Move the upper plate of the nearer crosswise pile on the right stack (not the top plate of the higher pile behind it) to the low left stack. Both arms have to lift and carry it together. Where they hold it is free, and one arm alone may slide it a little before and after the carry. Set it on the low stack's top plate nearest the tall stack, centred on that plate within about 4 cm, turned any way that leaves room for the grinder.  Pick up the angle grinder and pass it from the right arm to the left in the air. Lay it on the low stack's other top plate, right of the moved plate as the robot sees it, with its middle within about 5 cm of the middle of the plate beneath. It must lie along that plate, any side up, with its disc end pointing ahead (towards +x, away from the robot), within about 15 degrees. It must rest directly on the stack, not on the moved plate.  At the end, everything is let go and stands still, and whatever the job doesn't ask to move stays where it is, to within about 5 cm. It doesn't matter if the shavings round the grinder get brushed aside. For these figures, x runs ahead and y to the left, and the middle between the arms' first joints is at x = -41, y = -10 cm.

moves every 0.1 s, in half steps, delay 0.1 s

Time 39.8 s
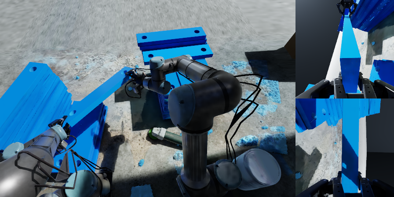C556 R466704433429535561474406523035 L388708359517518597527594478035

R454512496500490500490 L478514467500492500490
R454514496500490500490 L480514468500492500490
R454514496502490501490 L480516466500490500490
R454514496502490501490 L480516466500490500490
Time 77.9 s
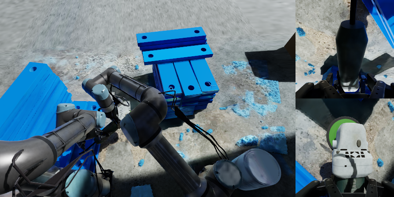C556 R451744364512599488568483429060 L440733356552570549431500573078

L513522512
L515524512
L515522512
L513522512
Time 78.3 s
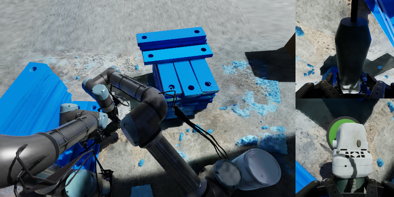C556 R451744364512599488568483429060 L442736357552570549431500573078

L511518511
L511518511
L510516511
L510516509
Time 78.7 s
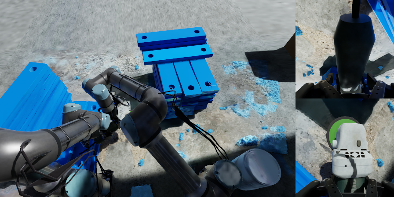C556 R451744364512599488568483429060 L443738359552570549431500573078

L508516508
L508514508
L507512506
L507510506
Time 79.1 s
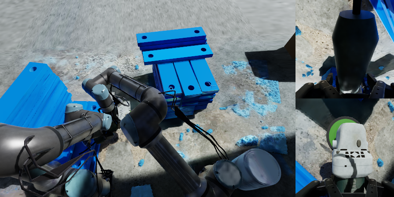C556 R451744364512599488568483429060 L445740360552570549431500573078

L507510506
L505510505
L505510505
L505508503
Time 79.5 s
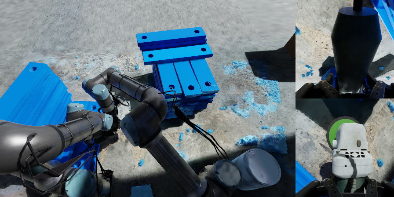C556 R451744364512599488568483429060 L445741360552570549431500573078

L505508503
L503508503
L503508503
L503508503
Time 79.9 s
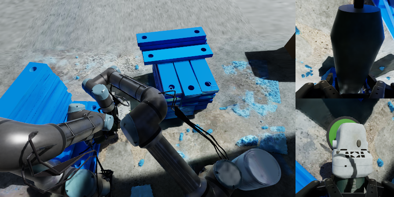C556 R451745364512599488568483429060 L446741361552570549431500573078

L503508503
L503508503
L503508503
L503508503
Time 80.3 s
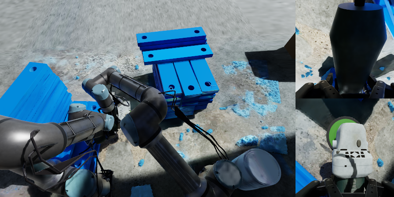C556 R451745364512599488568483429060 L446742361552570549431500573078

L503506503
L503504503498500499460
L501504502498500499460
L501502502500500500460
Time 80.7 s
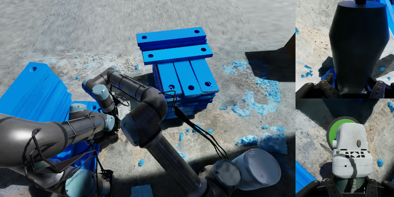C556 R451745364512599488568483429060 L447743362552570549431500573078

hold
L500502500500500500460
L502500501500500500460
L502500499500500500460
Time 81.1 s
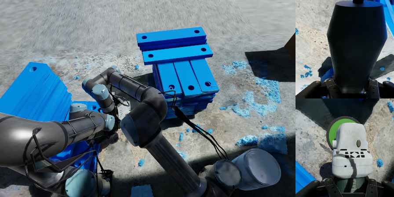C556 R451745364512599487568483429060 L447743362551570549431500572059

R499500502500500500520 L502500499500500500460
R499498502500500500520 L502500499
R499498502500500500520
R498496501500500500520
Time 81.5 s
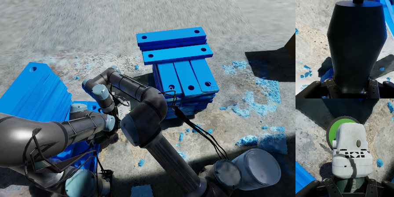C556 R451744364512598487568483429063 L447743362551571549431500572059

R499486504500500500514
R498476506
R498466508
R497458510
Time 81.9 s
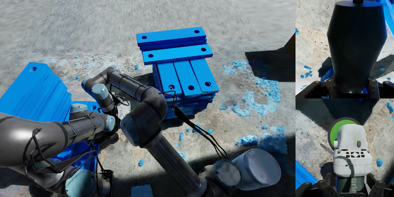C556 R451743365512598487568483429080 L447743362551571549431500572059

R497454510
R499452512
R499450512
R499450512
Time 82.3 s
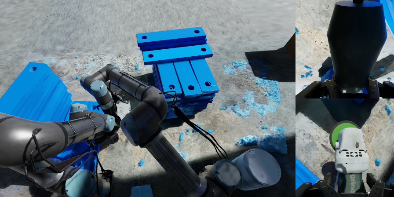C556 R450738366512598487568482429080 L447743362551570549431500573059

R499450512
R499450512
R499452512
R499452512
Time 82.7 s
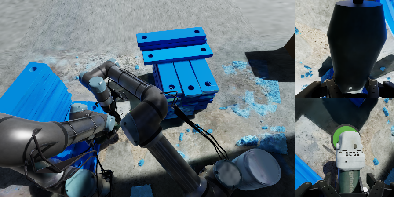C556 R450732367512598487568482429080 L447743362551570549431500573059

R497464510
R498476506
R499486504
R501494502
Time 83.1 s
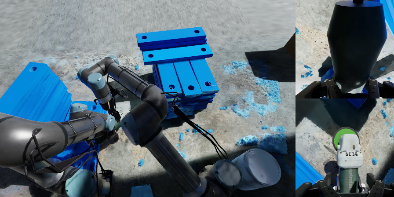C556 R450727368512598487568483429080 L447743362551570549431500573059

hold
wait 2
L471508509498488501490
L398528526498456501490
L301552538498416501490
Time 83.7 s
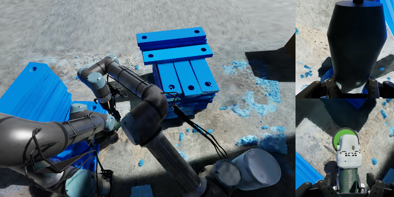C556 R450727368512598487568483429080 L446743362551571550430500571059

L216572531498382501490
L253562518500398500490
L241560494500392500490
L284546479502412499490
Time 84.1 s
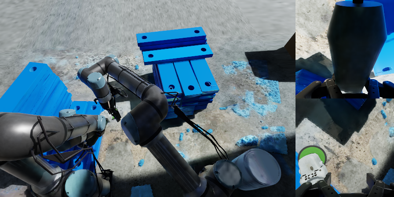C556 R450727368512598487568483429080 L419750367528571564408500539059

L342532478502436499490
L399522481501458498490
L445512487500478500490
L475506493500488500490
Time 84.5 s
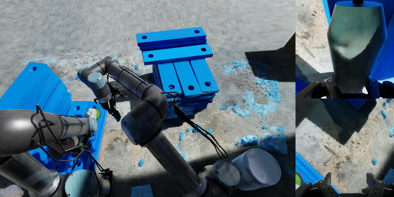C556 R450727368512598487568483429080 L399754365508571570401500511059

L488504497
L494502498
hold
hold
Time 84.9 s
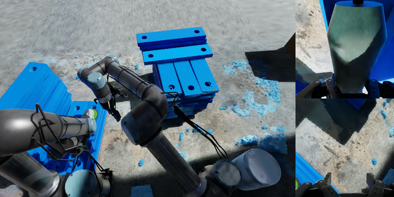C556 R450727368512598487568483429080 L396755364505571571400500507059

L501508498
L501512498
L501518498
L501520498
L500520500
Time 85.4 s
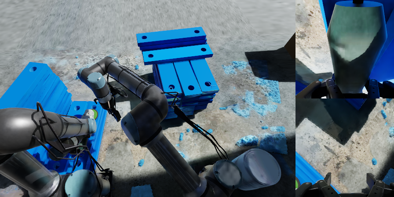C556 R450727368512598487568483429080 L396756364505571571400500507059

L500518500
L500516500
L500516500
L501514498
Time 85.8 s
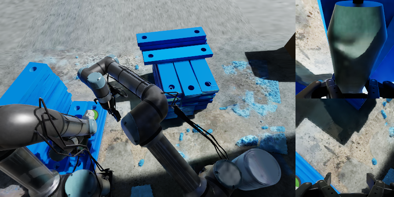C556 R450727368512598487568483429080 L396758364505571571400500507059

L501512498
L501512498
L501510498
L502510501
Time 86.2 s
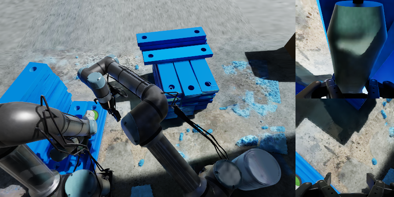C556 R450727368512598487568483429080 L396759364505571571400500507059

L502510501
L502510501
L501510498
L501510498
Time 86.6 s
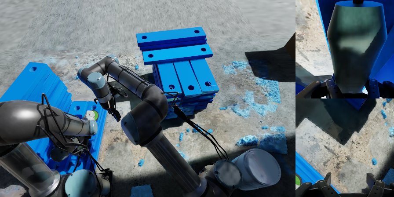C556 R450727368512598487568483429080 L396760364505571571400500507059

L501510498
L501510498
L500510500
L500508500
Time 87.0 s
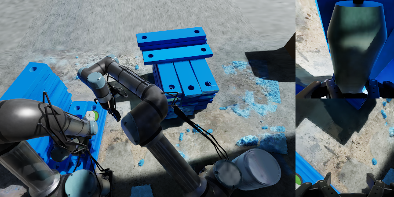C556 R450727368512598487568483429080 L396761364505571571400500507059

L501506498
L501504498
L501504498
L500500500
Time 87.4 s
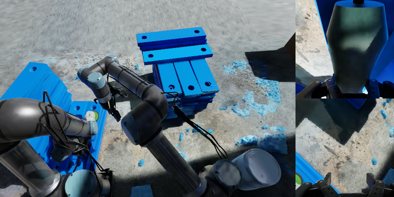C556 R450727368512598487568483429080 L396762364505570571400500507059

hold
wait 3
L500500500500500500519
L500500500500500500519
L500498500500500500519
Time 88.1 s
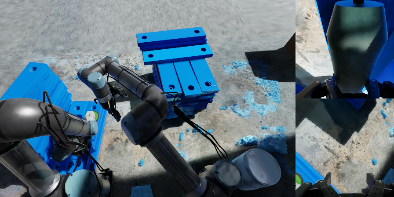C556 R450727368512598487568483429080 L396762364505571571400500507059

L500496500500500500519
L500486500500500500519
L501476498500500500506
L501466498
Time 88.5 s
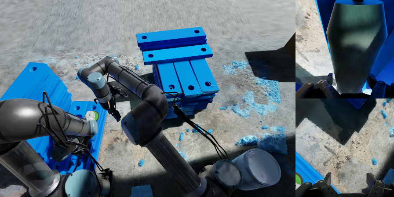C556 R450727368512598487568483429080 L396761364505571571400500507078

L501458498
L501454498
L501454498
L501452498
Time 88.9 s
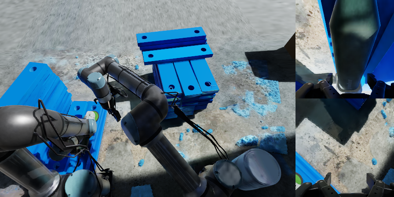C556 R450727368512598487568483429080 L396756364505570571400500507078

L501452498
L501452498
L501452498
L501452498
